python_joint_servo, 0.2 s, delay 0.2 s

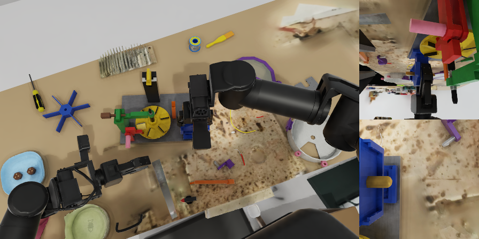R joints -48 -36 65 -92 37 -20 84, 405 -112 64, 0 2 -100, 34 94 2, 68. L joints -21 48 -38 -89 109 62 -12, 336 83 105, 1 -94 -34, -4 -34 94, 28. Camera 167 39 822, 33 -14 -93, -38 -92 0
right.servo_j([-0.835, -0.624, 1.140, -1.610, 0.646, -0.356, 1.467])
right.gripper.move(0.068)
left.servo_j([-0.366, 0.840, -0.656, -1.562, 1.906, 1.080, -0.202])
left.gripper.move(0.028)

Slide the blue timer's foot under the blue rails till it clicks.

right.servo_j([-0.839, -0.615, 1.143, -1.601, 0.645, -0.354, 1.475])
right.gripper.move(0.033)
